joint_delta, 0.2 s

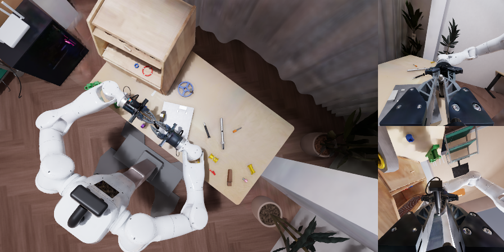R joints -56 -45 28 -87 -111 5 -54, 372 34 211, 4 99 11, -95 0 33, 24. L joints 64 -38 -52 -93 -54 15 -64, 382 52 223, -1 -99 -16, -96 -4 29, 12. Camera 429 -148 1280, 4 3 -100, 58 -81 0

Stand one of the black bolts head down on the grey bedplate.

R484557509466504505497496 L479474518513546511561488
